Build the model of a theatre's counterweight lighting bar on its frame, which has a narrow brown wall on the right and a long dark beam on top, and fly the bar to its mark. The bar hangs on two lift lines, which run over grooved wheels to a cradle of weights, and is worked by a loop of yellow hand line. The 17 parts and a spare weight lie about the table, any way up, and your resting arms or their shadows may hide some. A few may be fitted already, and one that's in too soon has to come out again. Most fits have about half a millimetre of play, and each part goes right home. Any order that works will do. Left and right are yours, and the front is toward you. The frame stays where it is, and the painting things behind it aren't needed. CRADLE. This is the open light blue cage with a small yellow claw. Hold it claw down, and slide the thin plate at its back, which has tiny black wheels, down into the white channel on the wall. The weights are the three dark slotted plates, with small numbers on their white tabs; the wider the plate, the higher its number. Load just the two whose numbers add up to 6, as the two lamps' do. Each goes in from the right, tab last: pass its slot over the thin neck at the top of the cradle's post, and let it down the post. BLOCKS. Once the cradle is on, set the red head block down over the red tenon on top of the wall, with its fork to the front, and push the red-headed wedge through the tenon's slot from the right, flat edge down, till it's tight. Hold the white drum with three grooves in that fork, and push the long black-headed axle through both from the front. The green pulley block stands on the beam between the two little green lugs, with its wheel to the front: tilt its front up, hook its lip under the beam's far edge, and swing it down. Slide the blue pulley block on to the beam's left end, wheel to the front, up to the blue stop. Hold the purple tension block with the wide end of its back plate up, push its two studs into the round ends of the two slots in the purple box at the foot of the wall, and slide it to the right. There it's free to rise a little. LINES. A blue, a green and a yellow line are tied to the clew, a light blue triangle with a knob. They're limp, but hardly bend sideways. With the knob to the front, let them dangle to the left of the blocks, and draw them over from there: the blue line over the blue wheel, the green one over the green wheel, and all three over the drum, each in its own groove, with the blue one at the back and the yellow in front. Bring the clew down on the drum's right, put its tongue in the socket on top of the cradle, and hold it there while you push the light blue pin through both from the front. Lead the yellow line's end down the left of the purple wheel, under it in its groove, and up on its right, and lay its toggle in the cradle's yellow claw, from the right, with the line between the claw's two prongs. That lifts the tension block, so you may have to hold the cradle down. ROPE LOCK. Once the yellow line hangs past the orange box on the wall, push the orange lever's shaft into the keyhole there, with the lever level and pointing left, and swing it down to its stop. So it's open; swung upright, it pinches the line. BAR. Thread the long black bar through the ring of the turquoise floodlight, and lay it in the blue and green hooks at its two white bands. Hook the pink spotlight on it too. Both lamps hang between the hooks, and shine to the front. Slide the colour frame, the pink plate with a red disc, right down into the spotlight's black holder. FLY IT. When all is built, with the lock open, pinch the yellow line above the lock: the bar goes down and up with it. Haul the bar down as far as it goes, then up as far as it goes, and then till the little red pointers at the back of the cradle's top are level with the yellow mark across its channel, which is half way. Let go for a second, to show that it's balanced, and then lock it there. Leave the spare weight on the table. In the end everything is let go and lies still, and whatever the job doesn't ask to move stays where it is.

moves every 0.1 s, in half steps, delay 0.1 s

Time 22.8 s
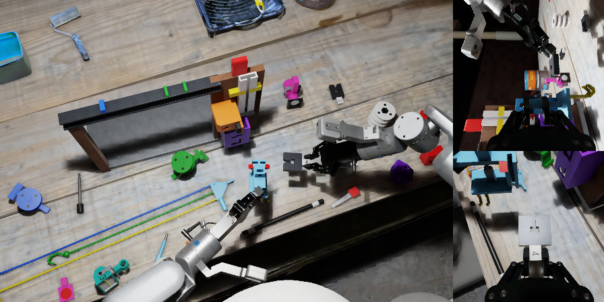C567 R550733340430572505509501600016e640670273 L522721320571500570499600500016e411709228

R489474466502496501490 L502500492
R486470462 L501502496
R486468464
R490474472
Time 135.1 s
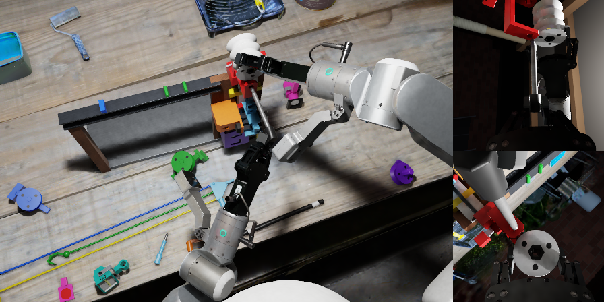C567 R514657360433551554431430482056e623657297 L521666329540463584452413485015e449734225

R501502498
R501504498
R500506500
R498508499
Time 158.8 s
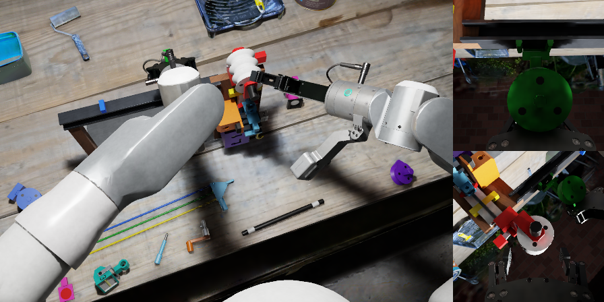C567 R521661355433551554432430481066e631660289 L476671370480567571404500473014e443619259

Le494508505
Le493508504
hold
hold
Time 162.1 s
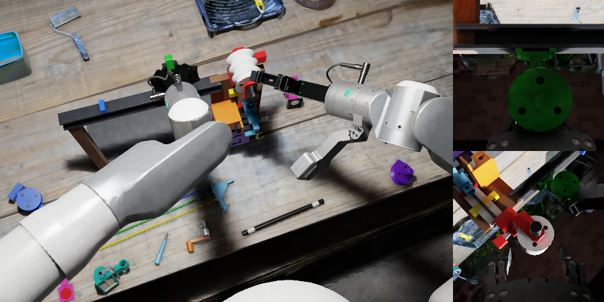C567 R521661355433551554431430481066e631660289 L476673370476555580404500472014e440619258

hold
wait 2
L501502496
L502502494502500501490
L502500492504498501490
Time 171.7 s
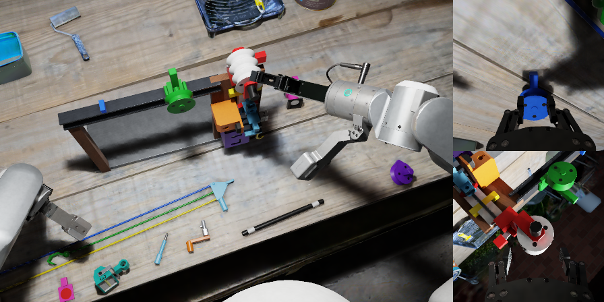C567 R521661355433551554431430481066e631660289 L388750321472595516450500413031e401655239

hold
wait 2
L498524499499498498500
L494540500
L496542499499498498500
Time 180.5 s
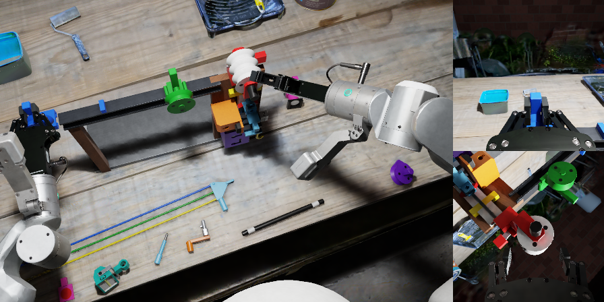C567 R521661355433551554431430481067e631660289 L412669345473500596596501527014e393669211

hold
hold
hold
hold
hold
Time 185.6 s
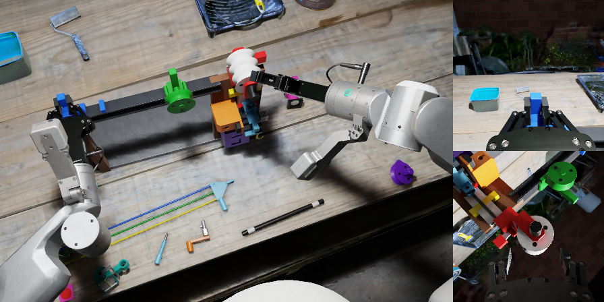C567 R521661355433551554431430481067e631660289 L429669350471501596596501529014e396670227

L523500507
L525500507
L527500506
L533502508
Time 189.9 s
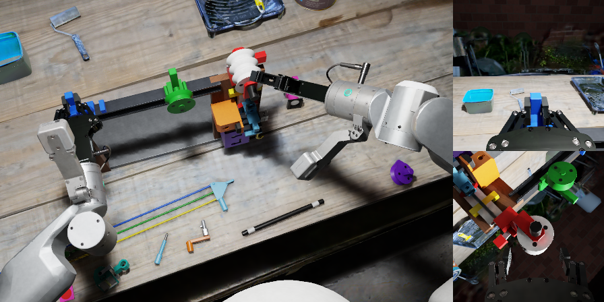C567 R521661355433551554431430481067e631660289 L432669351473499596596499527014e396670228

L511500503
L511500503
L510500503
L510500503499500502490
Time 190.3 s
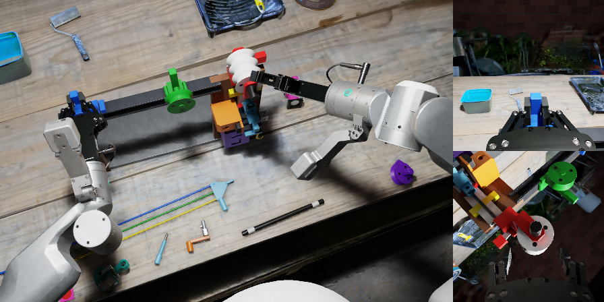C567 R521661355433551554431430481067e631660289 L434669351473499596596499527014e397670230

L508500502
L506500502
L504500501
L504500501
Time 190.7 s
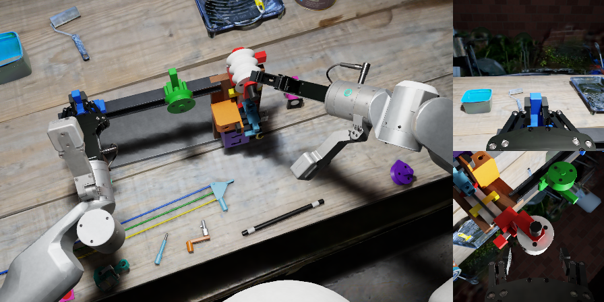C567 R521661355433551554431430481067e631660289 L434669351472499596596499528014e397670231

L504500501
L504500501
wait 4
L504500501500502500514
L502500501500502500512
L498500499500500500509
L494502498
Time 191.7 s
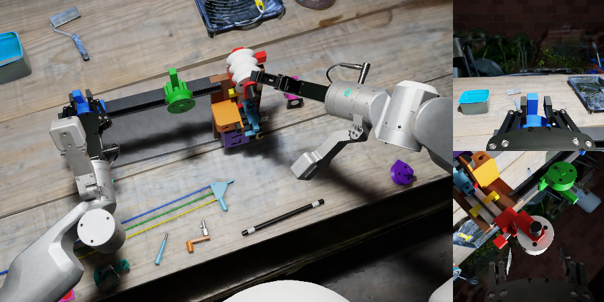C567 R521661355433551554431430481067e631660289 L435669352474499597597499526024e397670231

L494502498
L494500498
L496500499
hold
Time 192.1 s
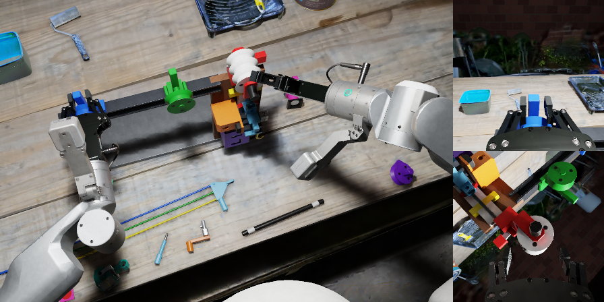C567 R521661355433551554431430481067e631660288 L435669351473499596596500527024e397670231

hold
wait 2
R524520497499496496460 L503502484
R546538493498494491460 L507502469
R544536499498498493473 L506502475
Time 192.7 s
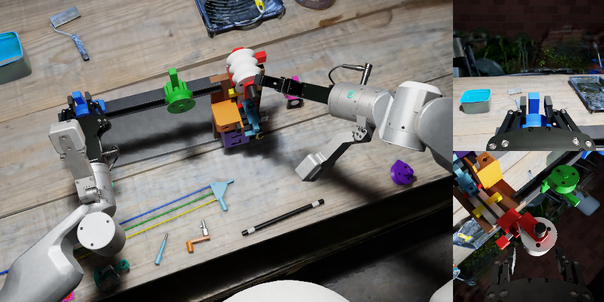C567 R525665354433553552430432480036e633661286 L436669348473499596596499527024e396670229

R543536496497496495491 L507504471
R552544495496494493500 L510504461
R561548498495494490500 L511504455
R540530499498496493500 L508504473
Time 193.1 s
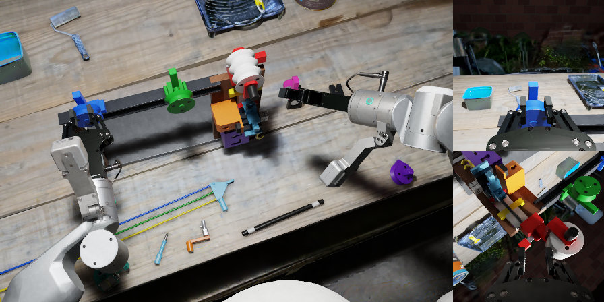C567 R534673352434558547427435477027e638662278 L438669341473499596596499527024e395670226

R542530500498498493500 L502504492e501512498
R550540494496494493500
R561548498497496491500
R541532502498498493500
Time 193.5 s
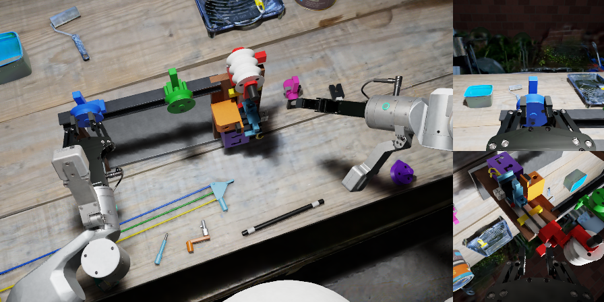C567 R543680351435562544425439475027e641663272 L438669340473499596596499527024e395671225

R540532499497498495500
R549540496496494493500
R562548496495494490500
R540530498497498495500
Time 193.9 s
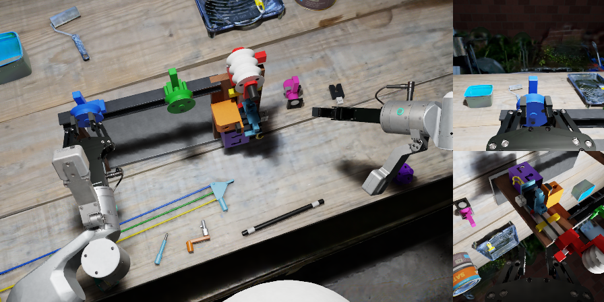C567 R552687350437566540423443472027e643663266 L438669340473499596596499527024e395672225

R540530498497498495500
R552540495497494491500
R562548496497496491500
R539530497
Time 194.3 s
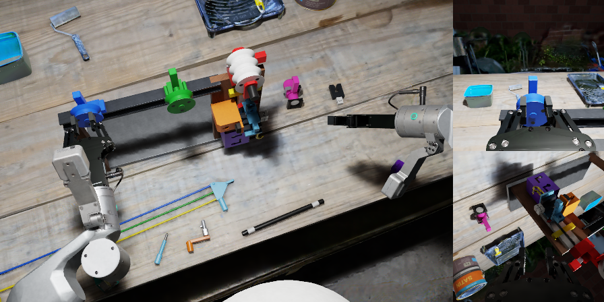C567 R562694350439570537421447470027e644663262 L438669340473499596596499527024e395672225

R541532496495498494500
R552540495497494491500
R562548496497494491500
R539530497497496495500
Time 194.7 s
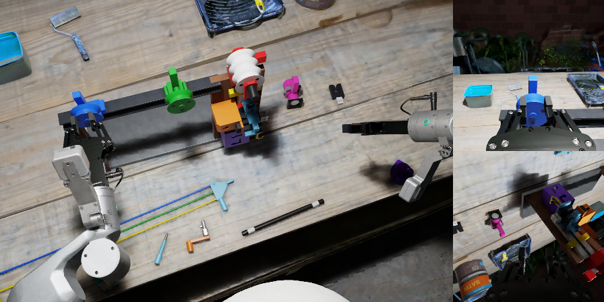C567 R571702349442574533419451467027e645663258 L438669340473499596596499527024e395672225

R539528497495498494500e502488488
R550536494496494493500e502486486
R563552492495494490500
R539532495495498494500
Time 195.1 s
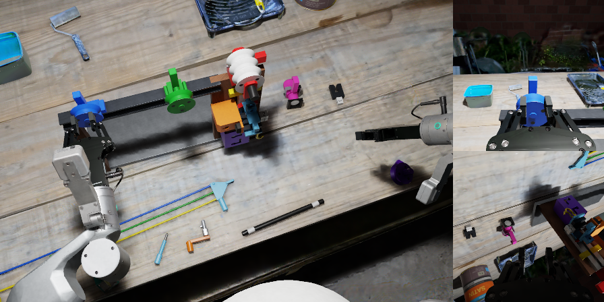C567 R580709348444578529418455464027e646662256 L438669340473499596596499527024e395672225

R537530494497498495500
R550538494498494491500
R561546493495496490500
R537526496497498495500
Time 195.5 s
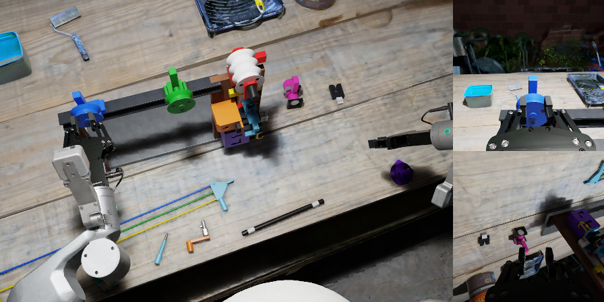C567 R589716347448581526417459462027e646661254 L438669340473499596596499527024e395672225

R539528495497496495500e499480496
R552540493496494493500e499476498 Le501510502
R564554488493496488500 Le501512502
R540534493496498493500
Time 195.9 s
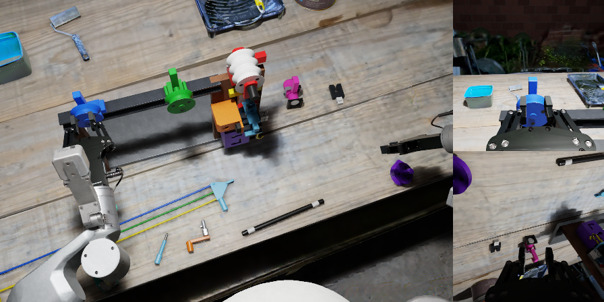C567 R598723346452585522417463459027e646659254 L438669340473499596596499527024e395672225

R537530494497496495500
R550540494498494493500
R559548491497494491500
R538530493495496494500
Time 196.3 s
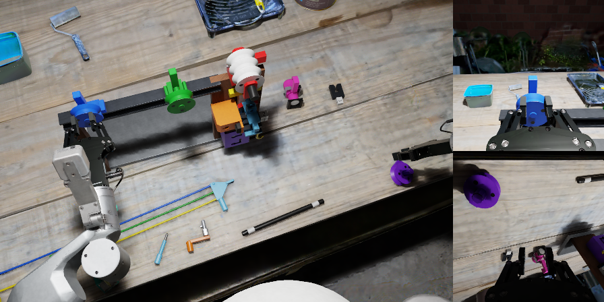C567 R608730345455587519417467456027e646658255 L438669340473499596596499527024e395673225

R535530494495496494500e497486510
R543538496498494491500e497486511
R551544490495496490500
R538534493495496494500
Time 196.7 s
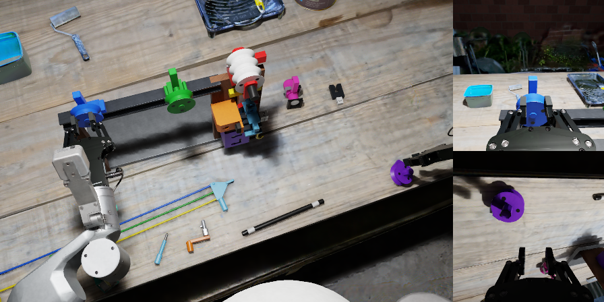C567 R616737344459590516417470453027e645657256 L438669340473499596596499527024e395673225

R531526495497496495500
R525522495
R520518496499498498500
R516516496
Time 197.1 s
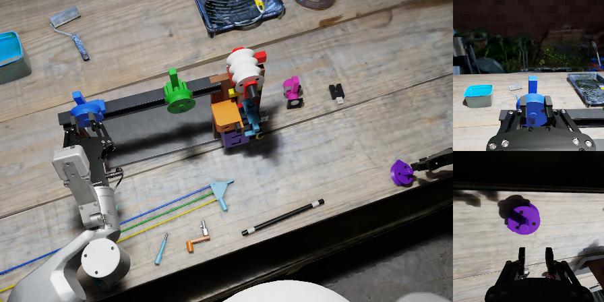C567 R621741343461591514417472452027e645657258 L438669340473499596596499527024e395673225

R513512498499498498500
R511510497
R511510499
R511510497499500498500
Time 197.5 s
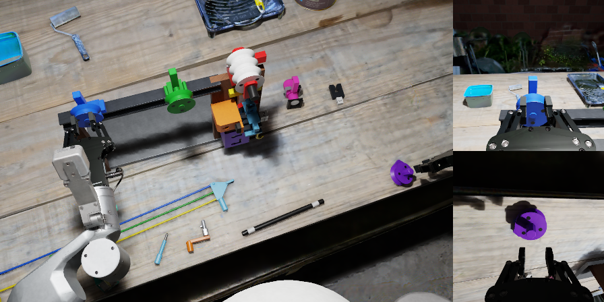C567 R624743343462592514417473451027e645657258 L438669340473499596596499527024e395673225

R511510497
R507508498
R505504497
hold
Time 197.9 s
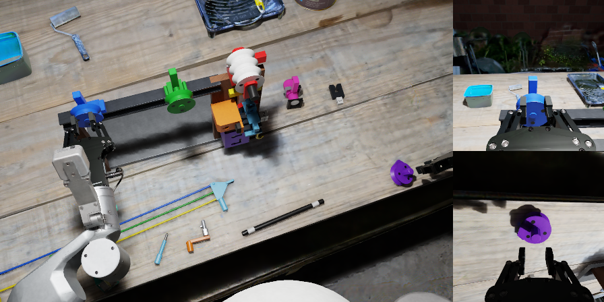C567 R625744343463592513417474451027e645658259 L438669340473499596596499527024e395673225

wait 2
R491522502498502499500
R482538505
R478540504498504501500
R484532504
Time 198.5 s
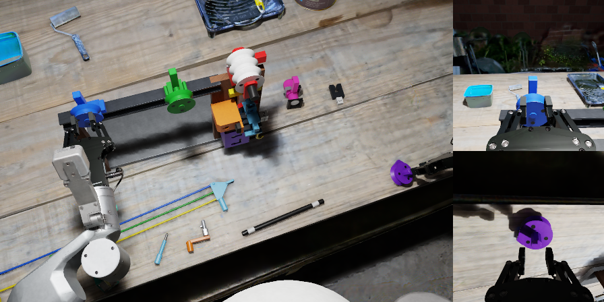C567 R622750343463592513416473453027e644659261 L438669340473499596596499527024e395673225

R489526503
R491522503
R493518502
R494514500
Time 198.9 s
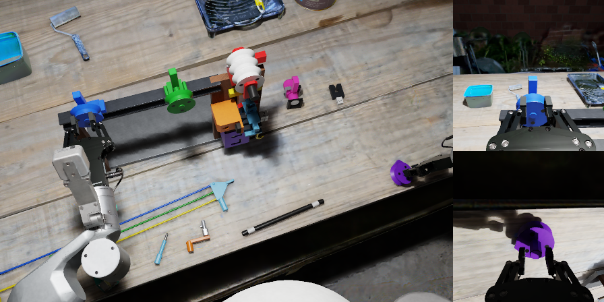C567 R620754344463592513416473453027e644660263 L438669340473499596596499527024e395673225

R496514501
R493514502
R493514502
R496510501
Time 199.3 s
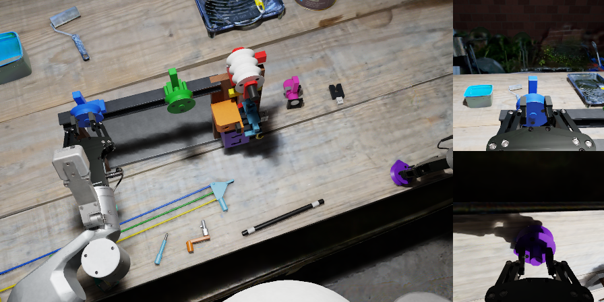C567 R619757344463592513416473453027e644661264 L438669340473499596596499527024e395673225

R498506499498500499473
R500504500498500499473
R499500502500500500485
R499500502500500500485
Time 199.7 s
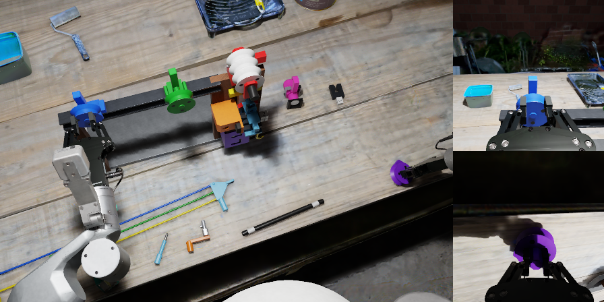C567 R619757344463592512416472454016e644661264 L438669340473499596596499527024e395673225

R499500502500500500485
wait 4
R494476500
R488450498499502502490
R472450504502512515490
R461468505501522525490
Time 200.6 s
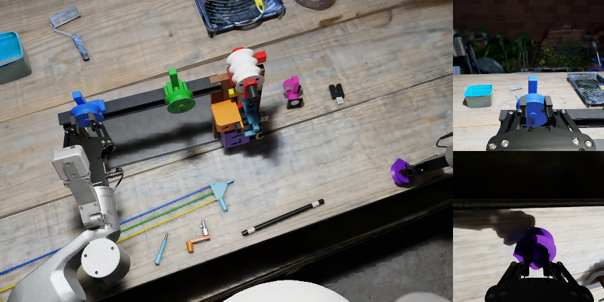C567 R616751344459590513415468457016e644660263 L438669340473499596596499527024e395673225

R454486499498524527490
R451490498498526527490
R449492497498526527490
R449492497498524527490
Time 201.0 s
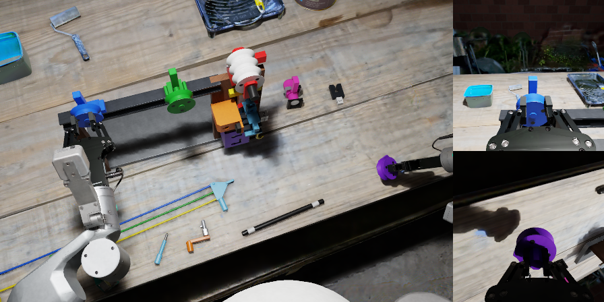C567 R605749344445581521417450474016e645659260 L438669340473499596596499527024e395673225

R449492497498524527490
R449494497496526526490
R449496495496526526490
R447496495498524529490
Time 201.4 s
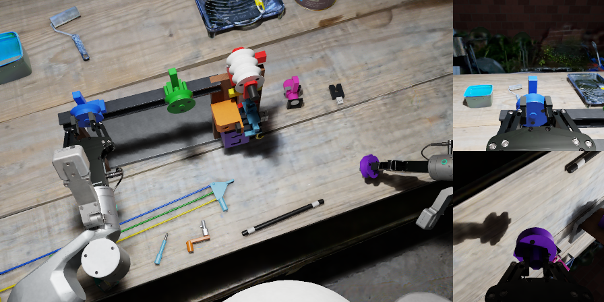C567 R593747345435569532426434490016e645658258 L438669340473499596596499527024e395673225

R448496493498524529490
R448496493496524526490
R446494492496524526490
R445494494496526528490
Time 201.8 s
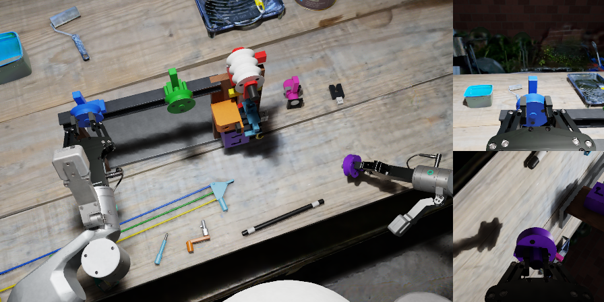C567 R581746345429554545442418506016e645658258 L438669340473499596596499527024e395673225

R445496494496526528490
R443496493496524528490
R439494494498522529490
R439494494498524529490
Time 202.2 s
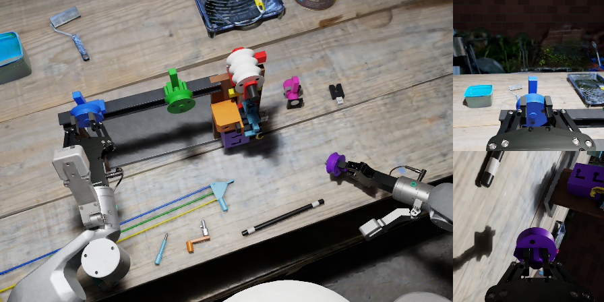C567 R571745345429542557459410515016e645659260 L438669340473499596596499527024e395673225

R438496492497524530490
R438496492497522530490
R437496494496522528490
R437494494496524528490
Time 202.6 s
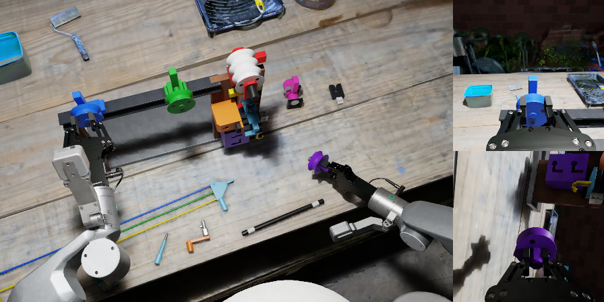C567 R560744345434528569483404523016e643665266 L438669340473499596596499527024e395673225

R435492493497524530490
R436494491497522530490
R436496491495522530490
R435496493496524528490
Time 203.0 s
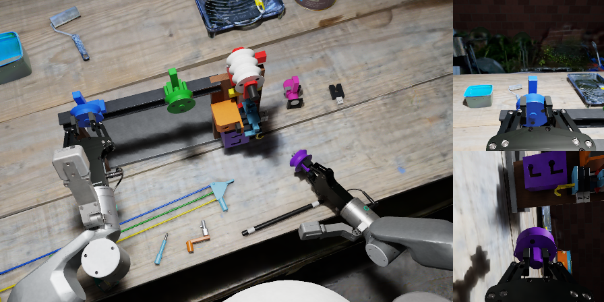C567 R549743345443517581508404525016e638675275 L438669340473499596596499527024e395673225

R433492494498522529490e463580533
R431490494499522531490e457586525
R440498492495526530490
R437500494495524530490
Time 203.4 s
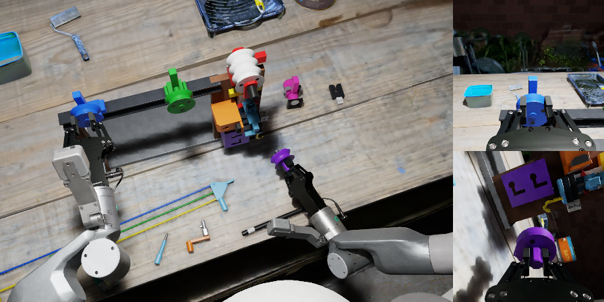C567 R536742344457508590532408523016e629691282 L438669340473499596596499527024e395673225

R435492499499524531490
R435494499498524529490
R435494499498524529490e425604471
R437494500498524529490e420604455
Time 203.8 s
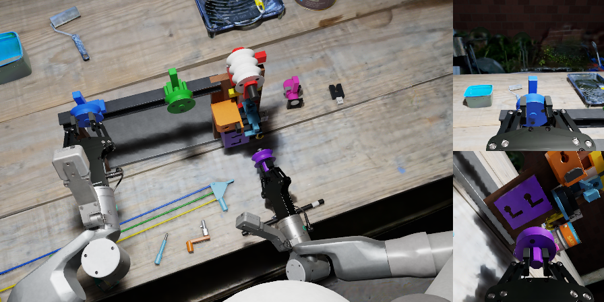C567 R523740345472501596554417516016e616708283 L438669340473499596596499527024e395673225

R467504498495516517490
R470502502496514513490
R469496507500516515490e444552464
R461494505499514516490e440554457
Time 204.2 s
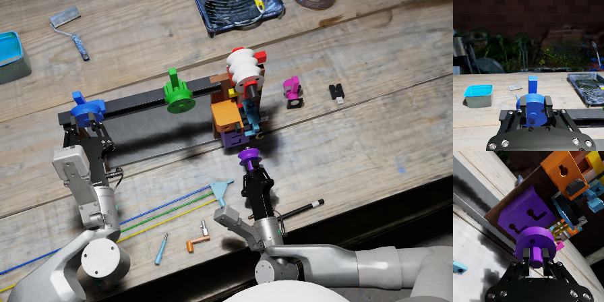C567 R515739346483499599565425510016e604721277 L438669340473499596596499527024e395673225

R478504504496512513490
R484502510498506506490
R492498514
R495496517e487516473
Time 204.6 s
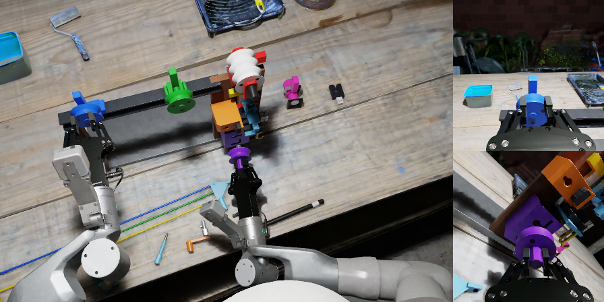C567 R511740347488501599570429509016e596727272 L438669340473499596596499527024e395673225

R495494515501502502490e488520465
R499506510
R497502511
R496496513
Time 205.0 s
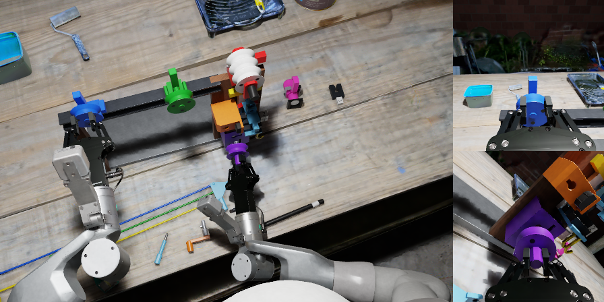C567 R510740349489501599570429508016e594729268 L438669340473499596596499527024e395673225

R497494510e491510481
R499494504e494510479
R504504499
hold
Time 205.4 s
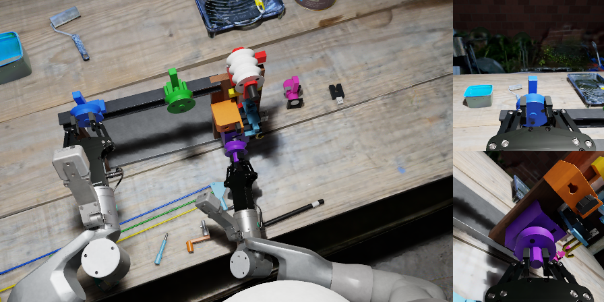C567 R509740350489500599570429508016e593730267 L438669340473499596596499527024e395673225

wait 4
R500498506498502499490
R501498511496504499490
R498494512
R497496510e490508484
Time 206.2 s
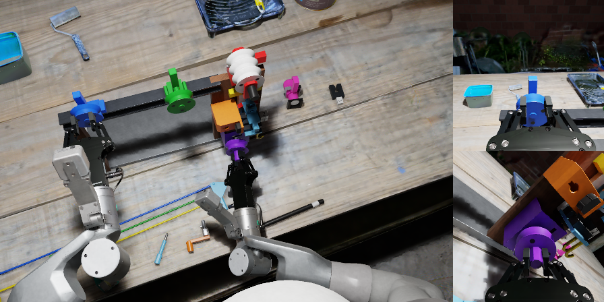C567 R509740352491502600570429508016e592731266 L438669340473499596596499527024e395673225

R496498505e490510478
R499498502
R500498500
R498498501
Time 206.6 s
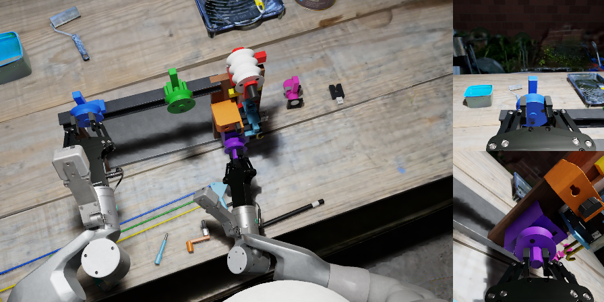C567 R508740352491502600570429508016e590732264 L438669340473499596596499527024e395673225

R498500501
R498502499e494506486
R500500500e493506483
R501502498
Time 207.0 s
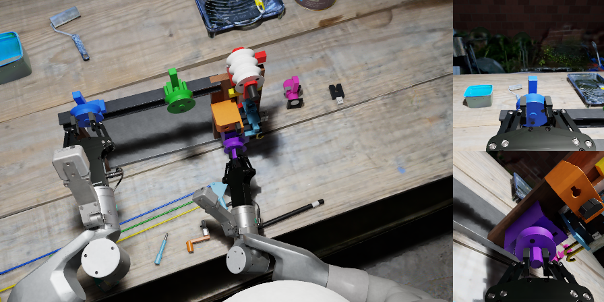C567 R508740353491502600570429508016e590732263 L438669340473499596596499527024e395673225

R498498499
R498496499
R498498499
R498500499
